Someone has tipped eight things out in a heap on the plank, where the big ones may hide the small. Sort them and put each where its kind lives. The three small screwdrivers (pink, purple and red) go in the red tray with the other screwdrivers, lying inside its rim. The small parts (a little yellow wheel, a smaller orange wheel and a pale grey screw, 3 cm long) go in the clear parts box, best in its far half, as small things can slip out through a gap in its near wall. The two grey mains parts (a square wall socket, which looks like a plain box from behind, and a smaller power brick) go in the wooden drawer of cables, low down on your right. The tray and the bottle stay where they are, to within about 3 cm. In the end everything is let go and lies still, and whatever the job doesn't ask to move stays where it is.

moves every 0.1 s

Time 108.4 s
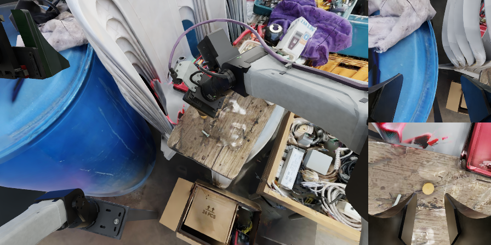C562 R501630322450584521536499593040 L421566322513558581599501484087

R500497500
R500497501
R500496501
R499496502
R499496502
R499496502
R499496502
R498505501500500500494
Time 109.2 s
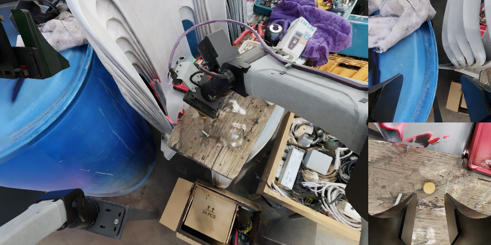C562 R501630322450584520536499593040 L421566322513558581599501484087

R498511501498500499494
R498514501498500499495
R498518501497500499500
R499524500496500498500
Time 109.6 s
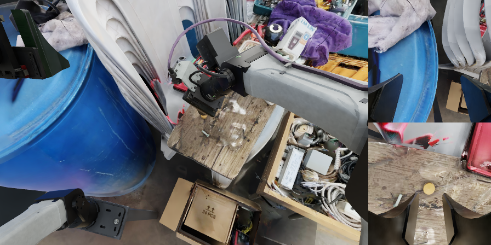C562 R501629322450584520536499593035 L421566322513558581599501484087

R500528500495500497500
R500530500495500497500
R500527499495500497500
R501526498495500498500
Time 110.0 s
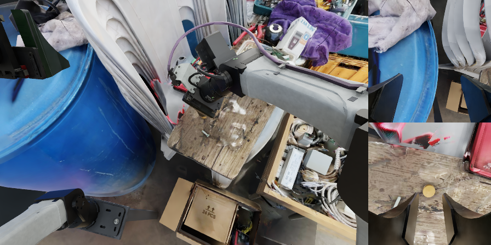C562 R501632322451585519536500593035 L421566322513558581599501484087

R500526499495500498500
R501528499495500497500
R501527499495500497500
R502524498496500498500
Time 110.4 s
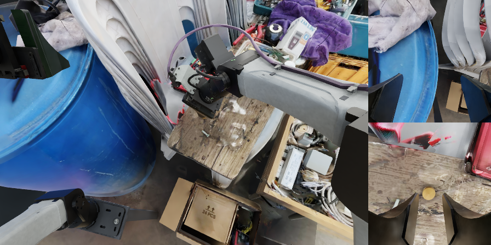C562 R500634322451585518536501593035 L421566322513558581599501484087

R502521498496500498500
R501520498496500498500
R501519498496500498500
R502519498496500498500
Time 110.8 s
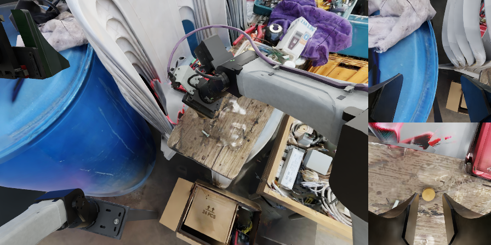C562 R500635323452586517536501593035 L421566322513558581599501484087

R502518497497500498500
R502512497
R501505498
R501503499
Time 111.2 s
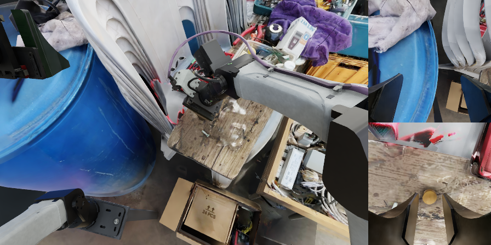C562 R501638322453587516536503593035 L421566322513558581599501484087

R501503499
R501503499
R501503499
R501503499
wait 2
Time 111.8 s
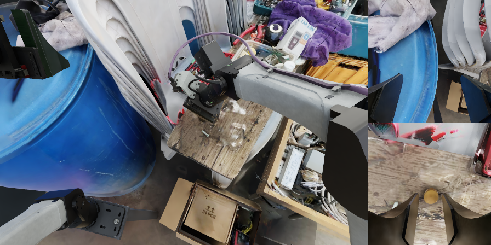C562 R501639321453587515536503593035 L421566322513558581599501484087

R499499502
R499499502
R499499502
hold
hold
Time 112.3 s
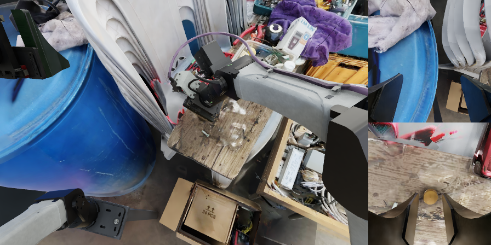C562 R501639322453587515536503593035 L421566322513558581599501484087

hold
R500499500500500500464
R500499500500500500464
R500499500500501500481
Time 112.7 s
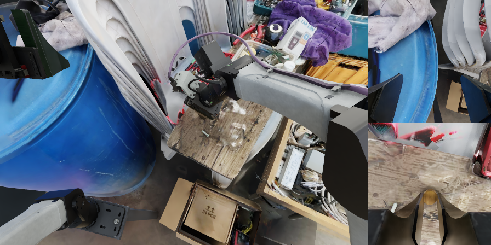C562 R501639322453587515536503593020 L421566322513558581599501484087

R500499500500500500481
R500500500500501500481
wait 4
R502490502501501501490
R504479504503502502490
R512466512504507503490
R519453519506511504490
R527442529507518505490
R537435539509524506490
R539438542509527506490
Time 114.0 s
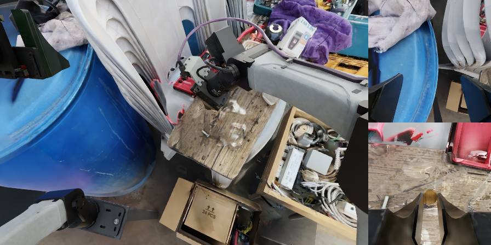C562 R507631328452584525548502588020 L421566322513558581599501484087

R537443540509527505490
R526453531507521504490
R524455532508522504490
R526454535509523505490
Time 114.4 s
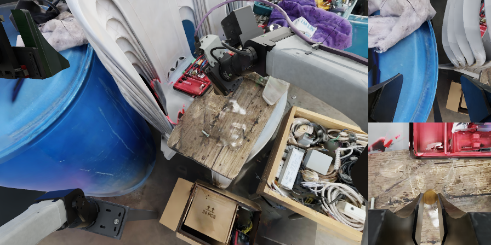C562 R513625336455582535563501578020 L421566322513558581599501484087

R525459531508520504490
R528459536509522504490
R530460540510524505490
R524466534509520504490
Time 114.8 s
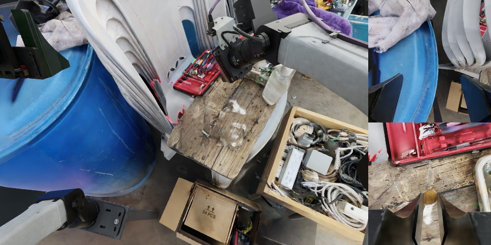C562 R520618344460579547577501563020 L421566322513558581599501484087

R528472537509522504490
R530478541508524504490
R526481538508521503490
R531488541508521503490
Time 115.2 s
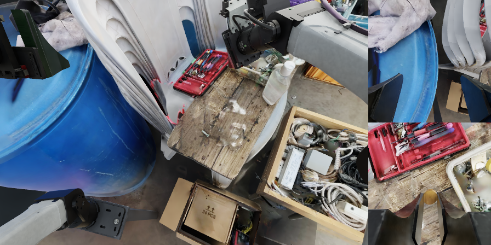C562 R526614353467575557587501549020 L421566322513558581599501484087

R535493541507522503490
R534493541507521503490
R538495543507521503490
R538496541508519502490
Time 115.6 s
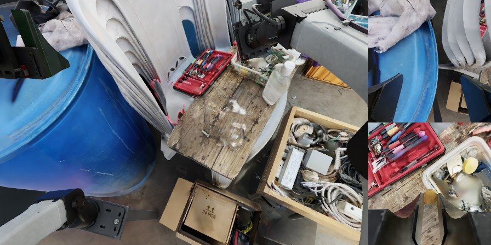C562 R534616362475573563594503534020 L421566322513558581599501484087

R536497539508517502490
R532500534506514501490
R527501530506512501490
R523500526505509500490
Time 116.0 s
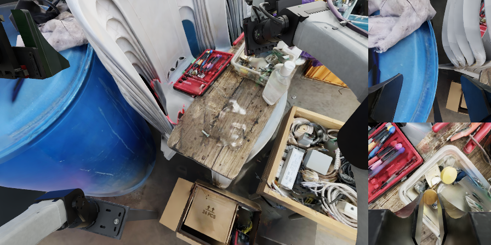C562 R541620369480572567597503525020 L421566322513558581599501484087

R521500521505508500490
R517495519505507500490
R516495515504506499490
R514495515505506499490
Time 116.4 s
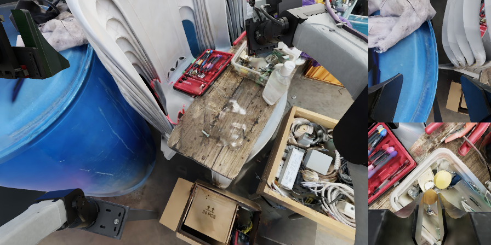C562 R543622372481572567597504523020 L421566322513558581599501484087

R513498513504506499490
R514501513503506499490
R515503513503506499490
R515503513503505499490
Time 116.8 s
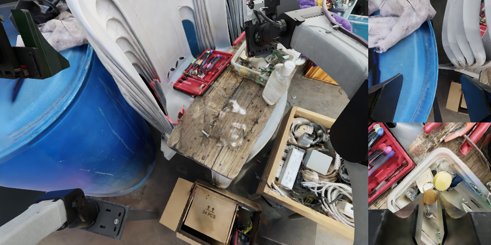C562 R543625372482572567597504522020 L421566322513558581599501484087

R514497513504505499490
R514494513504505499490
R513494512504505499490
R513494511504505499490
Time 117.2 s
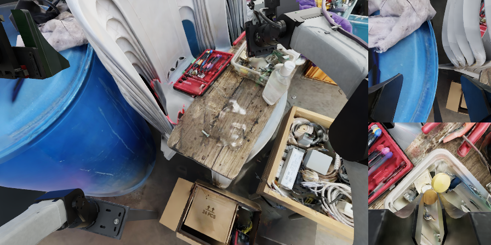C562 R544625373482572567597504522020 L421566322513558581599501484087

R513494510503505499490
R513494510503505499490
R511494509503504499490
R508496505502503499490
